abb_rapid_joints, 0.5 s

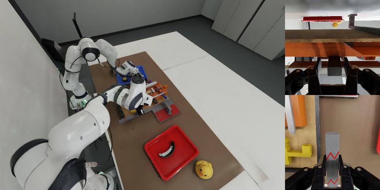R joints 24 -10 10 -127 2 118 30, 403 -127 177, -2 0 -100, 6 -100 0, 25. L joints -16 28 9 -116 -97 89 -35, 574 123 129, 4 -100 1, 100 4 1, 50. Camera 245 -528 951, 26 55 -79, 90 -43 0
T_ROB_R: MoveAbsJ [23.8,-9.6,9.6,-127.4,2.1,117.8,29.7], vmax, fine, tool0;
T_ROB_R: g_MoveTo 24.9;
T_ROB_L: MoveAbsJ [-15.6,27.6,9.1,-115.8,-97.3,89.4,-35.3], vmax, fine, tool0;
T_ROB_L: g_MoveTo 49.7;

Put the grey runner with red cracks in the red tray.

T_ROB_R: MoveAbsJ [20.4,-10.1,4.9,-130.7,1.1,120.9,18.6], vmax, fine, tool0;
T_ROB_R: g_MoveTo 0.2;
T_ROB_L: MoveAbsJ [-13.2,27.7,11.1,-116.1,-94.7,87.1,-35.6], vmax, fine, tool0;
T_ROB_L: g_MoveTo 50.5;
